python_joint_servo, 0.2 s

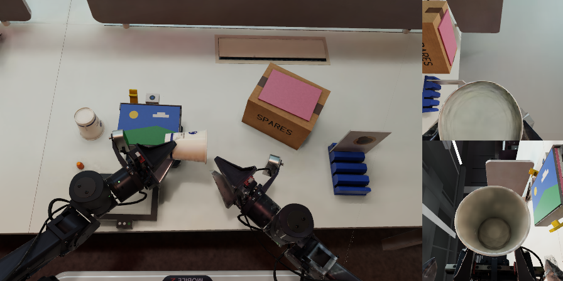R joints 44 49 32 18 -1 88, 247 -70 276, 72 70 0, 0 -1 -100, 85. L joints -39 65 38 28 13 -88, 299 18 274, 61 -79 0, 1 1 100, 59. Camera 8 -11 957, 41 -6 -91, -2 -100 6
right.servo_j([0.770, 0.854, 0.551, 0.307, -0.015, 1.542])
right.gripper.move(0.085)
left.servo_j([-0.678, 1.135, 0.669, 0.486, 0.226, -1.535])
left.gripper.move(0.059)

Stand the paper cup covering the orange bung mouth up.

right.servo_j([0.755, 0.966, 0.604, 0.351, -0.039, 1.531])
right.gripper.move(0.086)
left.servo_j([-0.681, 1.137, 0.672, 0.489, 0.223, -1.536])
left.gripper.move(0.056)
